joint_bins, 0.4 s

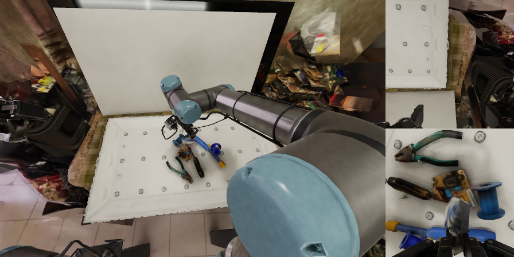R joints 106 -73 103 -107 -104 75, 467 -97 100, -14 -28 -95, 83 50 -27, 16. L joints 72 -126 112 -103 -81 -15, 375 368 411, 47 1 -88, 1 100 2, 88. Camera 69 2 751, 55 -14 -82, -15 -99 7

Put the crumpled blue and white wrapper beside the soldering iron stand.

128 127 127 130 128 105 0 128 128 128 128 128 128 255
